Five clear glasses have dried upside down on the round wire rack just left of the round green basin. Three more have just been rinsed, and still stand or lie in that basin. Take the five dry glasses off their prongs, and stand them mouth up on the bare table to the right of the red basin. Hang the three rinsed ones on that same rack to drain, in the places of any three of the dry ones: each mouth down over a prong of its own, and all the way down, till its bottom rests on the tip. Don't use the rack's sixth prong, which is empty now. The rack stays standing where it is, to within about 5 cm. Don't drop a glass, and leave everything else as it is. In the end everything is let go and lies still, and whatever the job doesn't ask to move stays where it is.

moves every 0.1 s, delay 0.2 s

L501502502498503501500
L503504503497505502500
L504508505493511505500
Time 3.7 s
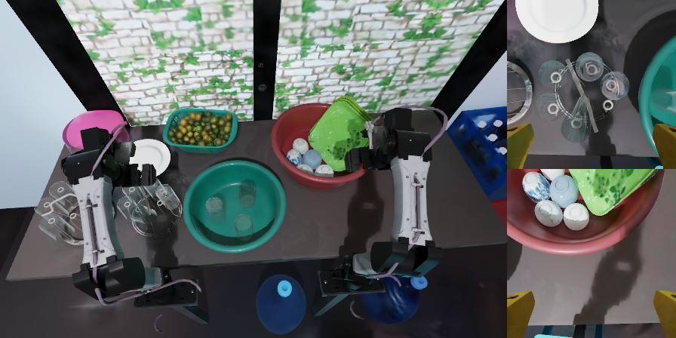C556 R584673377500591542600498506094 L404674361504589546600496499094

L506510505491515508500
L506510506490519510500
L505507507491521512500
L505504508492522512500
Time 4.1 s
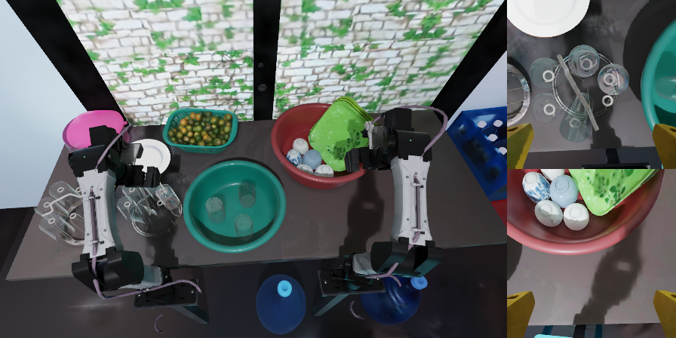C556 R584673377500591542600498506094 L406679362506593536599498489094

L504503510492522512500
L504503510492522512500
L504504510492522513500
L504504510492522513500
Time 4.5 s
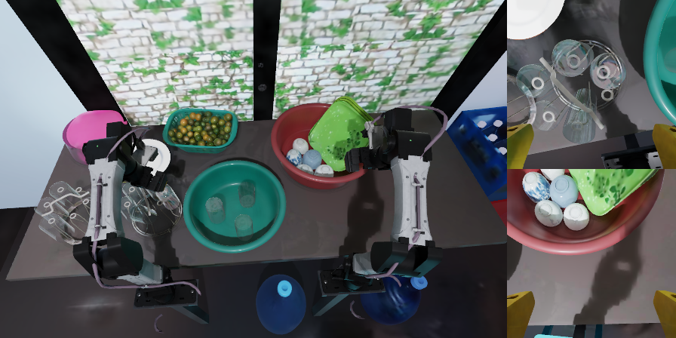C556 R584673377500591542600498506094 L409684364504597522594504467094

L504504510491522513500
L503504510491522512475
L503505510491522512475
L503506510491523512488
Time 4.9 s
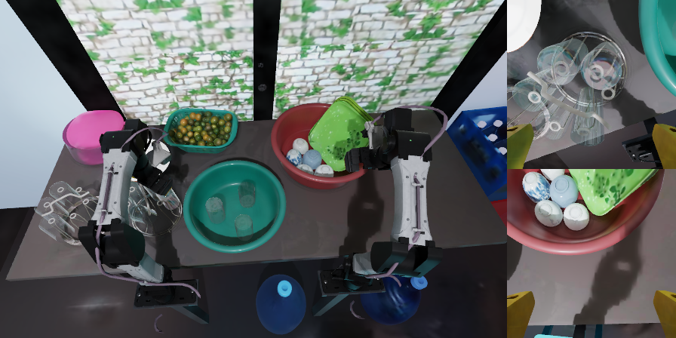C556 R584673377500591542600498506094 L411689366497600509583507445087

L503506510491523512500
L502506510491522511500
L502507510491522511500
L501507510491522511500
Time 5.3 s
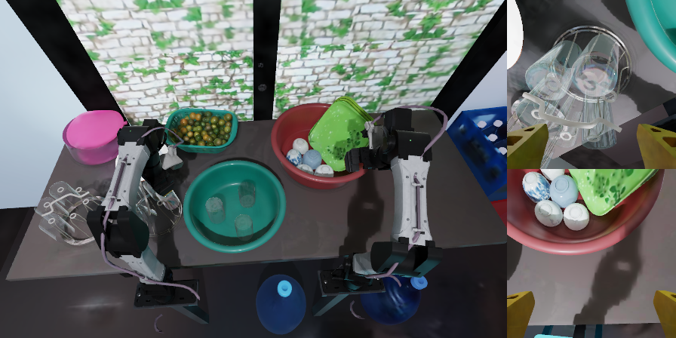C556 R584673377500591542600498506094 L414694368487599497568507427069

L501507508491520510500
L500505506492516509500
L499504505493514508500
L499504505494513507500
